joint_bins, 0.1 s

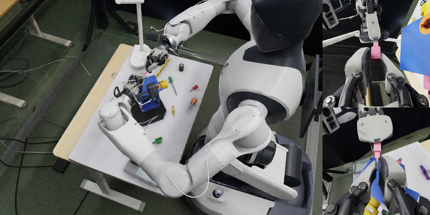R joints 4 -41 -16 -104 14 -25 3, 433 37 332, 18 98 -8, 93 -19 -30, 2. L joints 41 -44 -44 -85 118 -25 66, 443 85 337, -6 -99 -15, -27 16 -95, 13. Camera 110 743 1244, 19 -51 -84, -94 -35 0

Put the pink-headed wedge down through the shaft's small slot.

128 128 128 128 128 128 128 32 128 128 128 127 128 128 128 0
